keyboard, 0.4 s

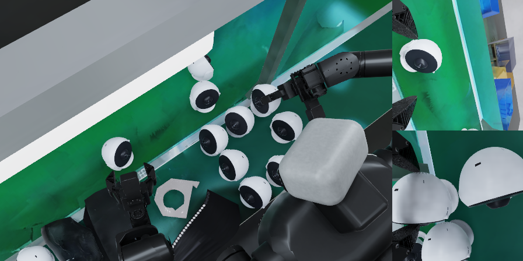R 275 1133 562, -33 92 22, -85 -19 -49, 85. L -218 1063 280, -29 52 80, 95 8 29, 92. Camera 1256, 0 94 35, 100 0 0

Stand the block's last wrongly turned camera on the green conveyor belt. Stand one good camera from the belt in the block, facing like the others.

R> f30 w1 x41 L> x1
